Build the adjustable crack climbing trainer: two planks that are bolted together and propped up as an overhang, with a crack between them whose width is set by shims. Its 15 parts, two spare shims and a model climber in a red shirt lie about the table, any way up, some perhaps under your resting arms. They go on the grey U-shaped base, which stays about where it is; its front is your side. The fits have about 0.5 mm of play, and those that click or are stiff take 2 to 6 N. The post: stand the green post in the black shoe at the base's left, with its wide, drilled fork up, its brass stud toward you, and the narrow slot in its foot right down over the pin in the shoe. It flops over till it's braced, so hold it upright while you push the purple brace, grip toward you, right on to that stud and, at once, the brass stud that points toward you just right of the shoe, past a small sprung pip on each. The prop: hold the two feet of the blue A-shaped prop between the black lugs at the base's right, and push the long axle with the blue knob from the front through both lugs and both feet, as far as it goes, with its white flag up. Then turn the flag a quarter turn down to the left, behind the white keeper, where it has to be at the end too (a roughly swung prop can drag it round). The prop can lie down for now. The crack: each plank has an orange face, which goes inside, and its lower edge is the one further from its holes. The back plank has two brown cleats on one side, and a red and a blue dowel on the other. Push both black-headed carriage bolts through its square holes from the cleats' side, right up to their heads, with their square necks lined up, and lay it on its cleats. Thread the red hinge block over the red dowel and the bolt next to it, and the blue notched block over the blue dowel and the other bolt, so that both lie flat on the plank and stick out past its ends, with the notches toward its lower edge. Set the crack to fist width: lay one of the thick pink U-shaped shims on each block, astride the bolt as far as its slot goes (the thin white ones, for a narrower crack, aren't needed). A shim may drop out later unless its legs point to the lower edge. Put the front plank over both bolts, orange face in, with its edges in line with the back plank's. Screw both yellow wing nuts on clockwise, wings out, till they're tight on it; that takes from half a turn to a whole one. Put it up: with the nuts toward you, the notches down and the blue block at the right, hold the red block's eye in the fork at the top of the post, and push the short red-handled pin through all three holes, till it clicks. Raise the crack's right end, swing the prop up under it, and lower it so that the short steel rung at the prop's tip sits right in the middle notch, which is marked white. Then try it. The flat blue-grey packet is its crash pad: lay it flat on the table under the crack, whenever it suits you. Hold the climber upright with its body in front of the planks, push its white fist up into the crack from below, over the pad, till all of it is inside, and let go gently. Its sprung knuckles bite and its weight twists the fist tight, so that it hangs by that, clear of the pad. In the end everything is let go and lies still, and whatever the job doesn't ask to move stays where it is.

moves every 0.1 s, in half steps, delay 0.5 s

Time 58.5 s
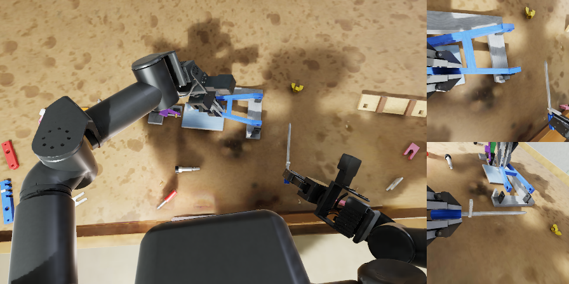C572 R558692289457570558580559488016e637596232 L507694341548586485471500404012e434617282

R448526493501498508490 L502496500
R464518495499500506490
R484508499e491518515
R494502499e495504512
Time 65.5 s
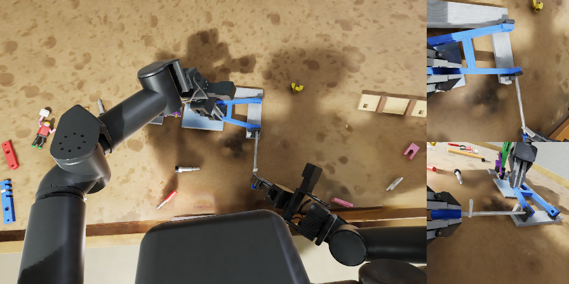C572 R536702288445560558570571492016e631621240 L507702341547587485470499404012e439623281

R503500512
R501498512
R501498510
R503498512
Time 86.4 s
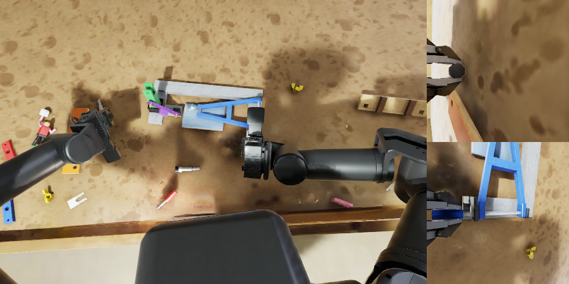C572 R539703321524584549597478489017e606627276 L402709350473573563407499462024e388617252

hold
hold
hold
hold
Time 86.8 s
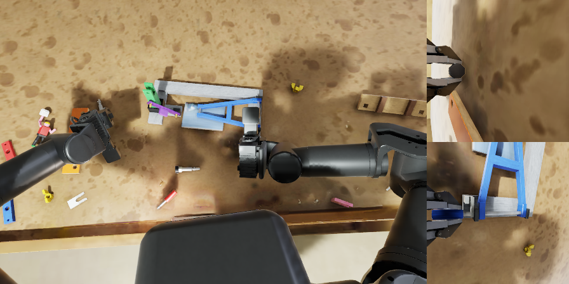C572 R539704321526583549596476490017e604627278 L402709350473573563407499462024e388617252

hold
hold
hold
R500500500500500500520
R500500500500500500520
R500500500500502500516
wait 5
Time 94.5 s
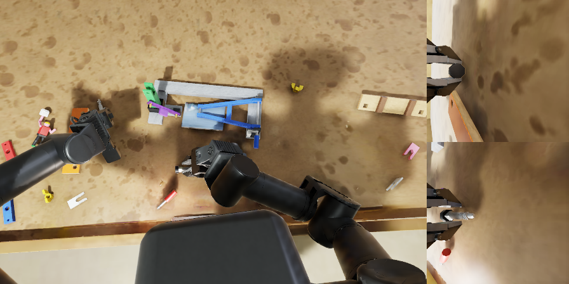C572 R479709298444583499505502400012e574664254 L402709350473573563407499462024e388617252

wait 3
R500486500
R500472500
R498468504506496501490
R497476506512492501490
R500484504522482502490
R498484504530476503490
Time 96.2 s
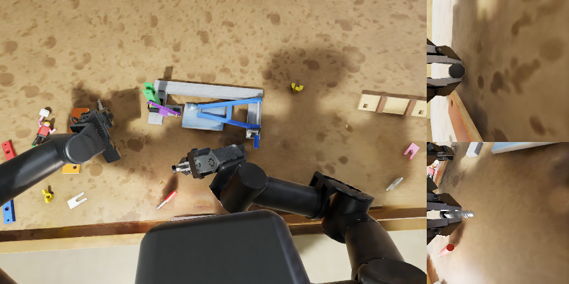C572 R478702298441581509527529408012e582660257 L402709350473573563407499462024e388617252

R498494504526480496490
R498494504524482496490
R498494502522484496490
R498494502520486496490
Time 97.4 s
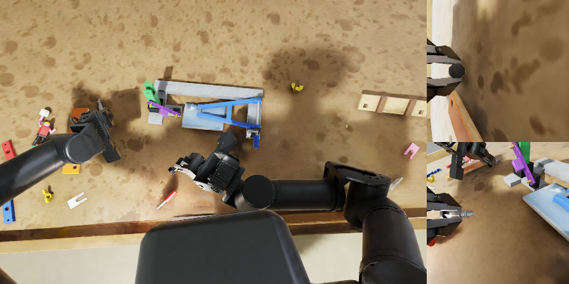C572 R475697298439574527560566455012e591652265 L402709350473573563407499462024e388617252

R498498504521486494490
R499500506519488494490
R498500504519488494490
R498498504523488492490
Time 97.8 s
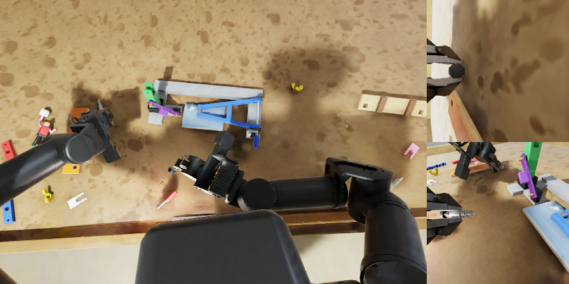C572 R474697298438572532566569471012e591650267 L402709350473573563407499462024e388617252

R498498502523486492490
R496500500521486492490
R496498504519488492490
R496500502517488493490
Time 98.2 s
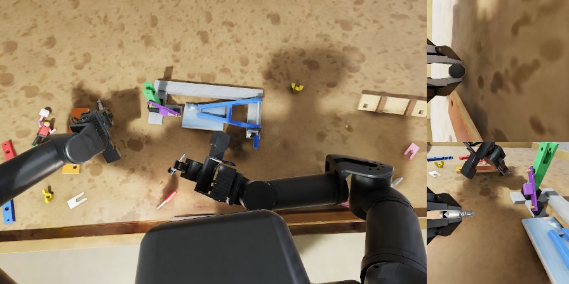C572 R474696298438570536571569488012e592648269 L402709350473573563407499462024e388617252

R496498504521488492490
R496500504523488490490
R494500501523486490490
R496500502521486490490
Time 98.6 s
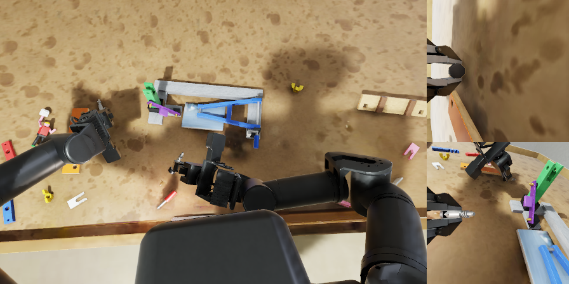C572 R473696299438567541575566505012e591646271 L402709350473573563407499462024e388617252

R496500504523488490490
R496500504525488490490
R494502499525486488490
R496502502527486486490
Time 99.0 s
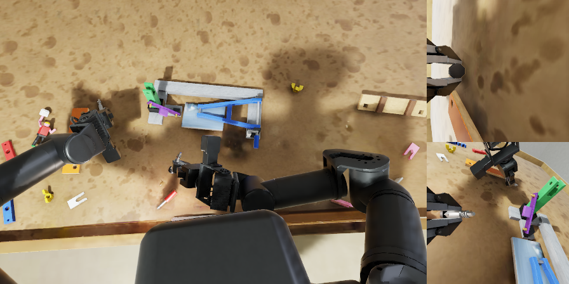C572 R472696299438564546578558523012e590645273 L402709350473573563407499462024e388617252

R494502503529484484490
R494504503530484483490
R494504503534484481490
R494504503536482479490
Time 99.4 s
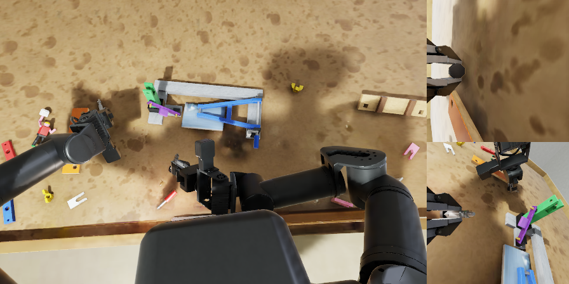C572 R472696299439561550579548538012e589644275 L402709350473573563407499462024e388617252

R494506501534484479490
R496504504530486481490
R496504502521490488490
R497500506515494493490
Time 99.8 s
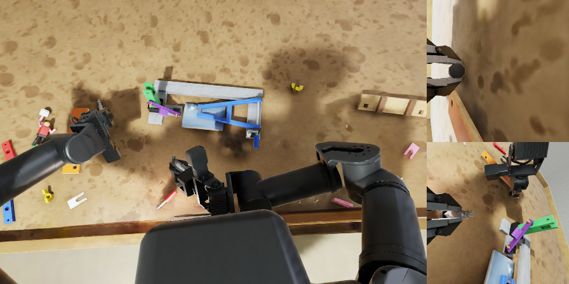C572 R471697299440557556578529555012e586642278 L402709350473573563407499462024e388617252

R498502502506498495490
hold
R498498502
R500498504
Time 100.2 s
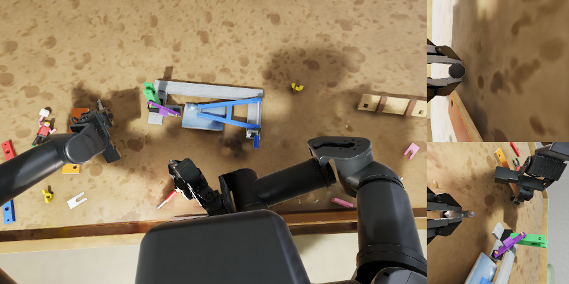C572 R470698299441552562574505567012e582640281 L402709350473573563407499462024e388617252

R500498504
hold
hold
hold
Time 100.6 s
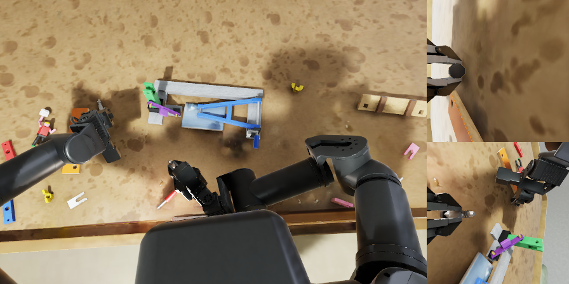C572 R470699299441551563573500568012e581640282 L402709350473573563407499462024e388617252

hold
R500504500
R500508500
R498510500
R498512498
R498512496
R500510496
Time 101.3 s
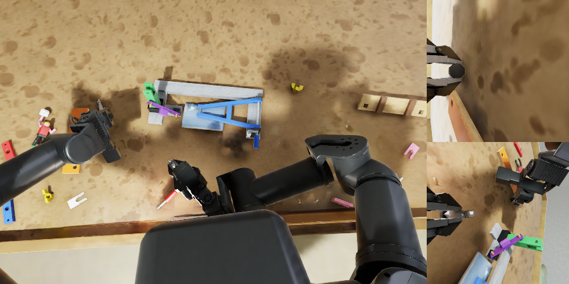C572 R470699299441551563573500568012e581640282 L402709350473573563407499462024e388617252

R498508496
R500508496
R500508496
R500510496
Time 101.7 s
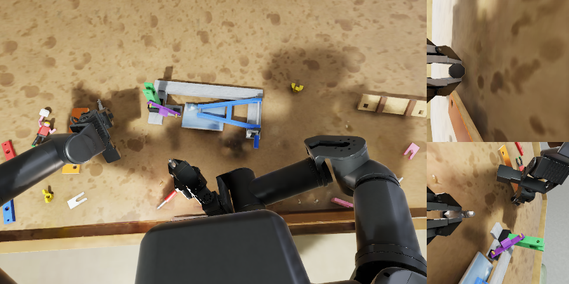C572 R470701300442551563573499568012e580641281 L402709350473573563407499462024e388617252

R498510496
R498510496
R498506496
R500502496
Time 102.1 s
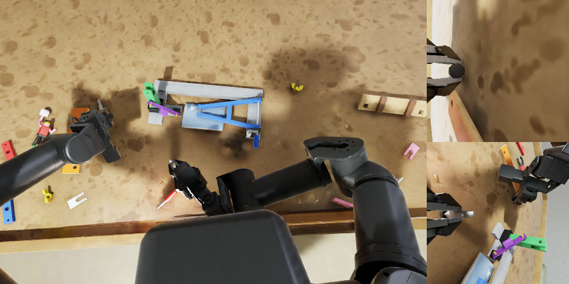C572 R470702300442551563573499568012e580641281 L402709350473573563407499462024e388617252

hold
hold
hold
hold
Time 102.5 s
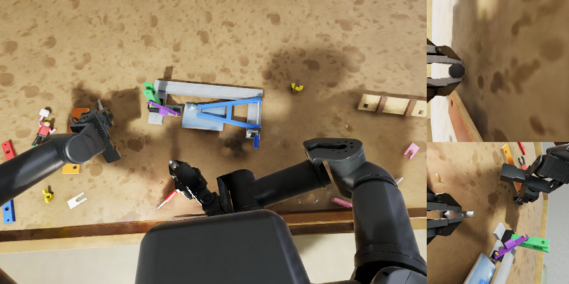C572 R470703300442551563573499568012e580642281 L402709350473573563407499462024e388617252

hold
R500502498500498502520
R500502500500498502520
R504502502500500500516
R504502502500502498505
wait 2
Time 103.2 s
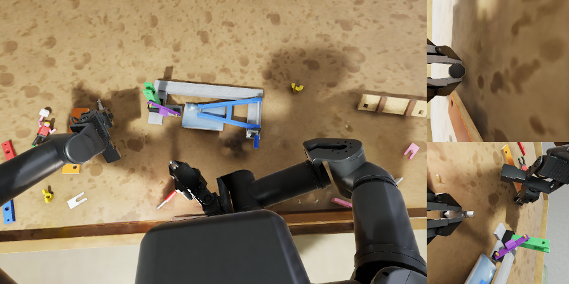C572 R470703299441551563573500569013e580642280 L402709350473573563407499462024e388617252

hold
hold
hold
hold
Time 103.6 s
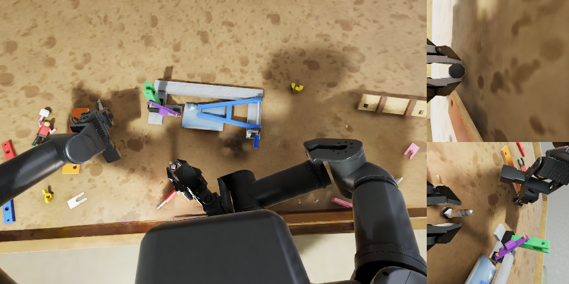C572 R470704299441550563573500569031e580642280 L402709350473573563407499462024e388617252

hold
R498486500
R498474500
R500454504
R503446506
R505434506
R508426505502498502500
R530434497500496504500
R551448490499494506500
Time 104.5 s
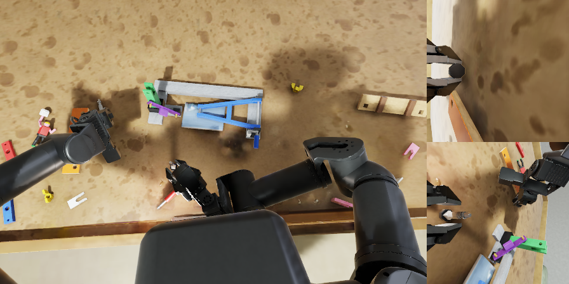C572 R469700298441551562573500569031e580641281 L402709350473573563407499462024e388617252

R576460483497490508505
R588462480495488510505
R592464486495490510500
R589464490495490510500
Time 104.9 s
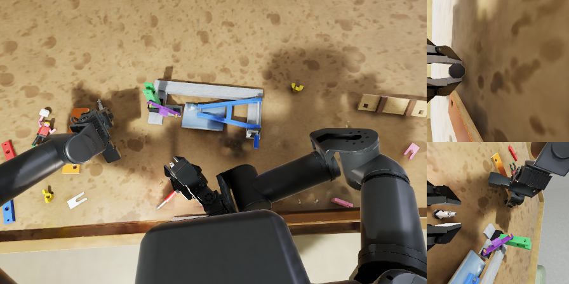C572 R471688298440551562572501570031e585634284 L402709350473573563407499462024e388617252

R581470495495490510500
R576474503495490508500
R564480506495492508500
R555482509497492508500
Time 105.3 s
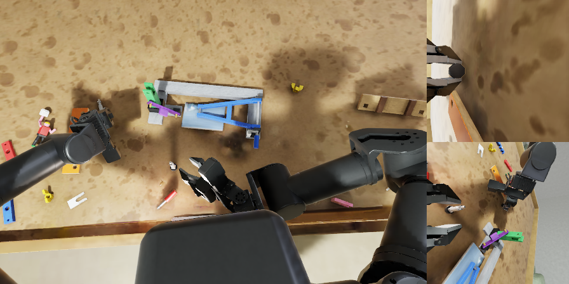C572 R485679294431548555565507575035e603625279 L402709350473573563407499462024e388617252

R555484513495488510500
R561482519493486511500
R561486535491484515500
R556488545490480517500
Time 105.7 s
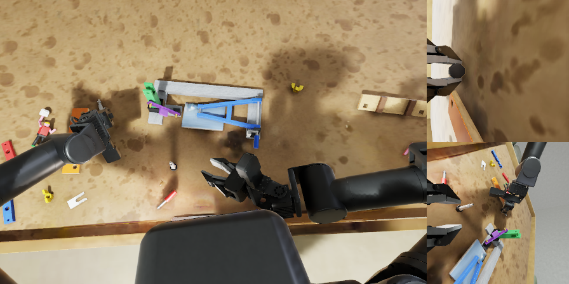C572 R501672292423544545556516581036e623614264 L402709350473573563407499462024e388617252

R535496563490474519500
R514500573488468523500
R486502573488464523500
R468502569488464523500
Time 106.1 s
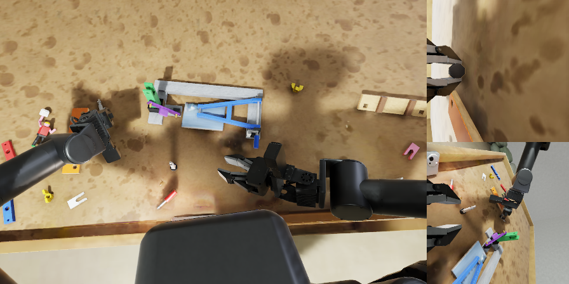C572 R511669293413539530542527587036e630608254 L402709350473573563407499462024e388617252

R463496553488470519500
R469496535491476513500
R480496518493482509500
R489496513495488506500
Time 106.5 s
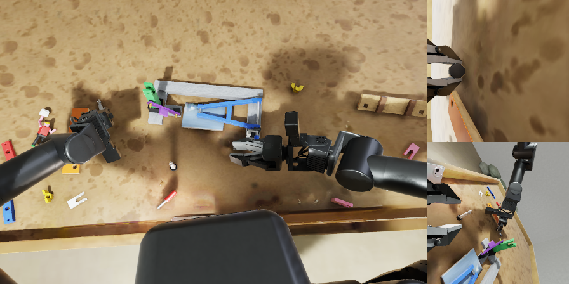C572 R515668303404527509519540590036e628608257 L402709350473573563407499462024e388617252

R495500506
R500500504
L500486498
L500470498
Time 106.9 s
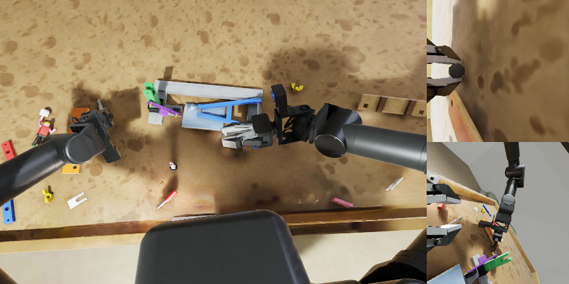C572 R508666312402513485493549587036e617612273 L402709350473573563407499462024e388617252

L511462491500506496490
L525458484501512494490
L547454468499522488490
L566448458497530484490
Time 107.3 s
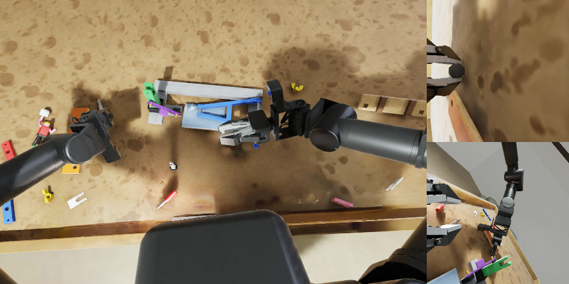C572 R507666313402512482490550586036e614613275 L402709349473573563407499462024e388617252

L583440447498538478490
L597434442500546474490
L599438444502548472490
L601446451502550472490
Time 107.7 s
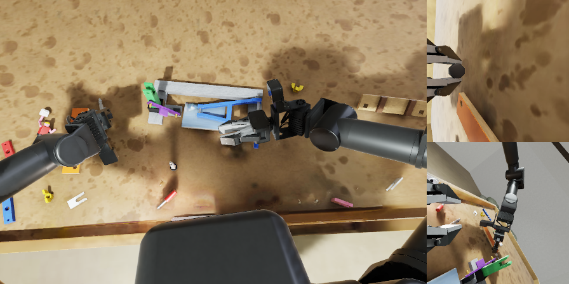C572 R507666313402512482490550586036e614613275 L406703346480575564405502469024e384613248

L598456456504550472490
L596460460507550470490
L593468464509548471490e500514496
L593474468511546471490e505522508
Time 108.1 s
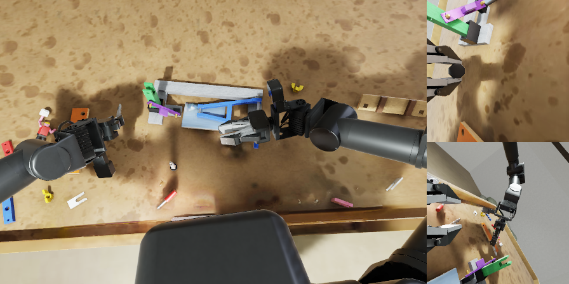C572 R507666313402512482490550586036e614613275 L428690333519576563402521503024e378606238

L597484464509546469490
L595486466511546467490
L595482468513546465490
L595486464513544465490
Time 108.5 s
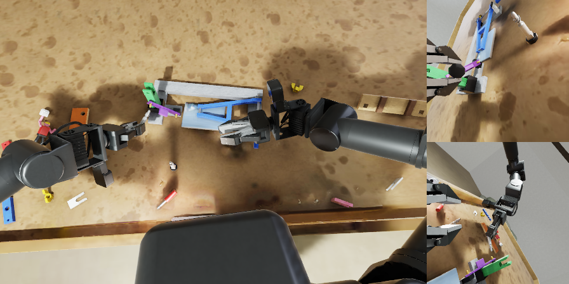C572 R507666313402512482490550586036e614613275 L447682325552566553415538536024e377605235

L589486468515538467490
L583486467513534469490
L567488470510528475490
L556490475508522481490
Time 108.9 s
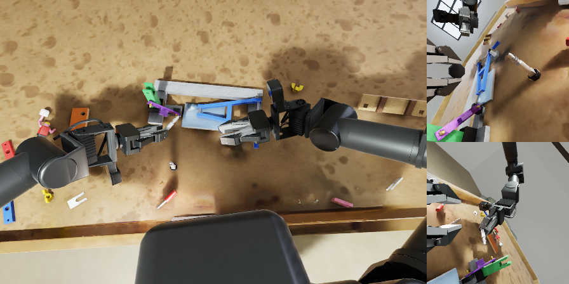C572 R507666313402512482490550586036e614613275 L470676317585542531449552568024e380610240

L537492485505514486490e519530512
L525492490505508490490e514524505
L510498495501504494490
L504500498
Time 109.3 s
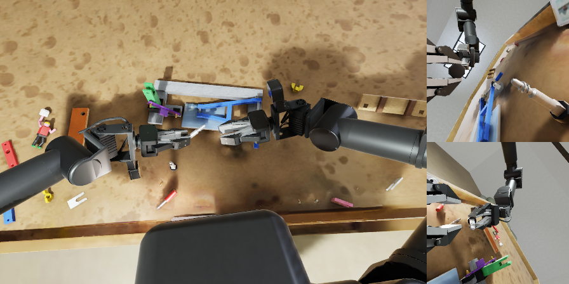C572 R507666313402512482490550586036e614613275 L485673312597522513477552582024e384616247

hold
hold
hold
R488502497500502502500
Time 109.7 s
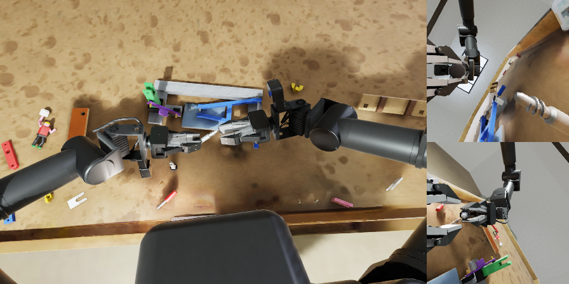C572 R507666313402512482490550586036e614613275 L492671308599512504490551586024e388621250

R476506496500502504500
R463508491499500506500
R455508492501500506500
R457506492
R462504493
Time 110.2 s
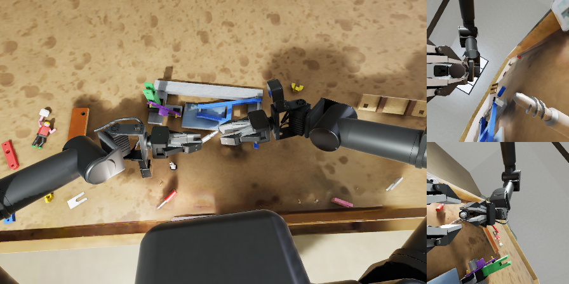C572 R507667313402511483491550586036e614614275 L492671309599512504491551586024e388621250

R468502493
R472500494
R482500496
R490498497
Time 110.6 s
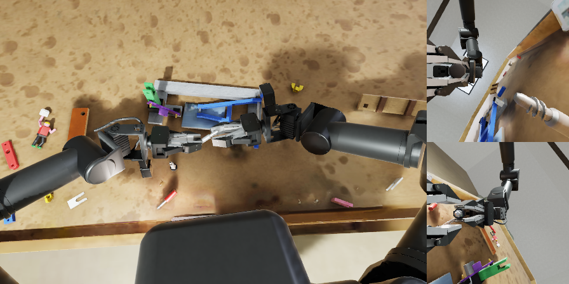C572 R501668312402508484490549587036e611616277 L492671309599512504491551586024e388621250

R496498500500500502464
R496498500500500502464
R496498500500500500476
R496498500500500500488
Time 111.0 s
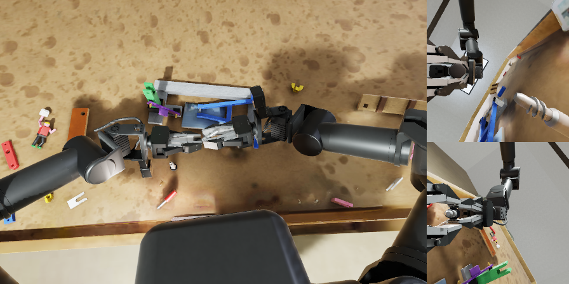C572 R495669311402508483489549587036e608618279 L492671309599512504491551586024e388621250

R496498500500500500488
R496498500500500500488
R496498500
R496498500
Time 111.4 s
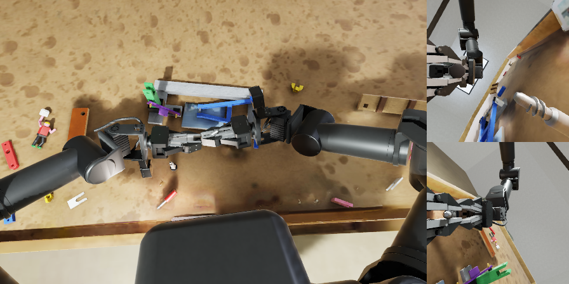C572 R495669311402508483489549586013e608618279 L492671309599512504491551586024e388621250

R496498500
R498498498
R498500498
hold
L500500500500500500516
L500500500500500500516
L500500500500500500512
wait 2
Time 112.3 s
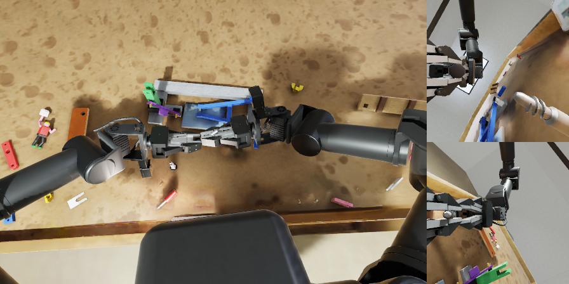C572 R495669311402508484489549586013e608618279 L492671309599512504491551586024e388621250

hold
hold
hold
hold
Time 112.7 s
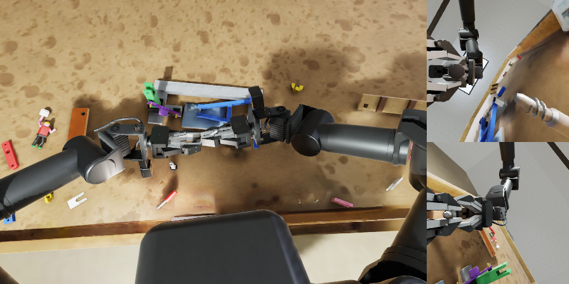C572 R495669311402508484489549587013e608618279 L492671309599512504491551586038e388621250

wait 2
L490500501
L480498500
L466498501
L460496501
R504504498502500496490 L450496500
R506510497507500491490 L444494499
R518522496512502481490 L456498500
R525530492516502473490 L470498501
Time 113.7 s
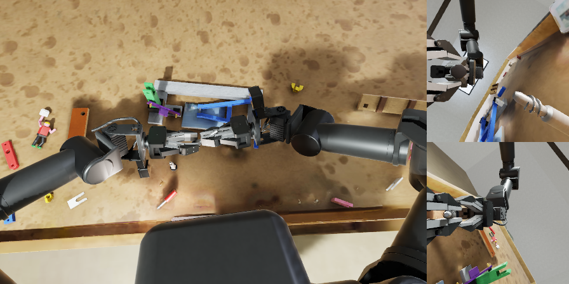C572 R495669311402508484489549587013e608618279 L489670308599511503491551586038e387621248

R533542487521502464490 L486500499
R540546483526500458490 L494502501
R542548482526496456490
R542548484526496454490
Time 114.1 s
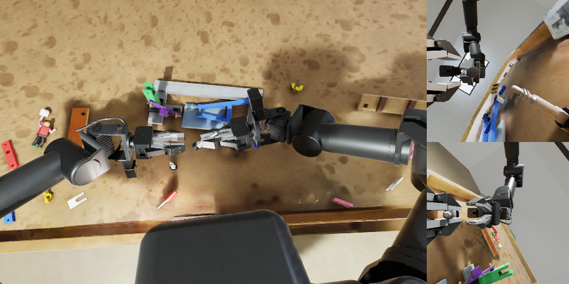C572 R496671309403515484493545589013e609616278 L479669308599511504491551586038e384618245

R542548482526494454490
R542546482526492454490
R538544483522492458490
R530538483519490462490
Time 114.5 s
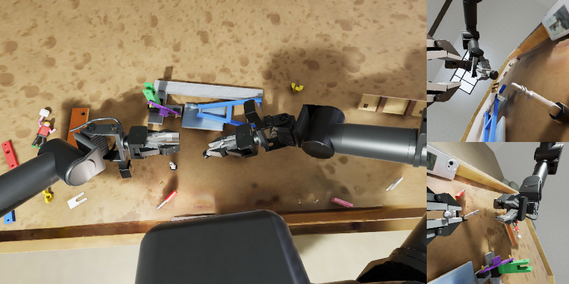C572 R502681305410542488502532595013e613610277 L478669308599511504491551586038e383618244

R523532486515492467490
R519526488510492475490
R515518493508494483490
R510512497505498488490
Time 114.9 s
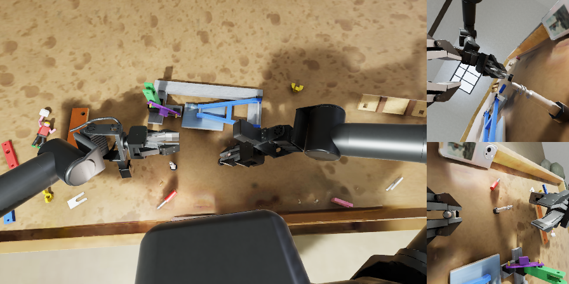C572 R511693301430571495506513599013e614604277 L477669308599512504491551586038e383618244

R504504500503500494490
hold
R502498504
R502498504
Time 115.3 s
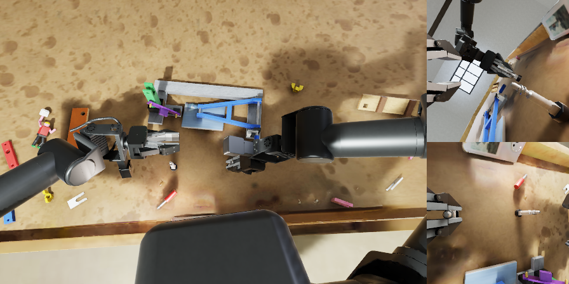C572 R516699298448585499502503600013e611601281 L477669308599512504491551586038e383618244

hold
hold
hold
hold
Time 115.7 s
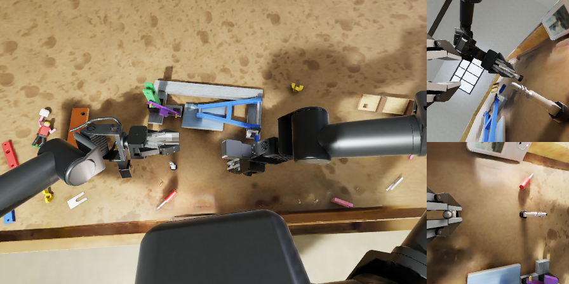C572 R516700298451587499501501600013e609601282 L477669308599512504491551586038e383618244

hold
R500504502
R500510500
R500514500502500498490
R500512500
R500510498
R502512500
R502514498
R500514498
R500512500
R500500500
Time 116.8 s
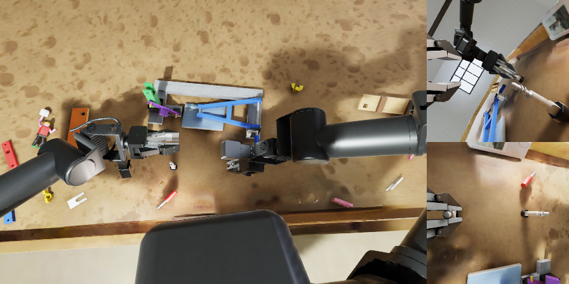C572 R516702298451587501501500600013e608601283 L477669308599512504491551586038e383618244

R500500500
hold
hold
hold
